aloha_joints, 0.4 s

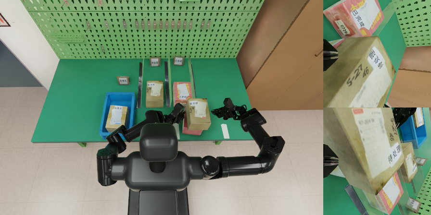R joints 89 -93 -63 -91 -58 -1 48, 447 -401 205, 40 66 -64, 86 -52 0, 0. L joints -36 11 -58 -107 59 50 36, 446 -183 204, 61 -61 -50, -71 -71 -1, 0. Camera -170 -5 1337, 50 -2 -86, -1 -100 1
[-0.624, 0.196, -1.021, -1.870, 1.024, 0.880, 0.634, 0.00, 1.556, -1.617, -1.101, -1.596, -1.011, -0.014, 0.834, 0.00]

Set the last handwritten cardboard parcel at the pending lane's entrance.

[-0.654, 0.141, -1.063, -1.818, 1.046, 0.845, 0.671, 0.00, 1.549, -1.632, -1.108, -1.651, -1.009, 0.018, 0.808, 0.00]
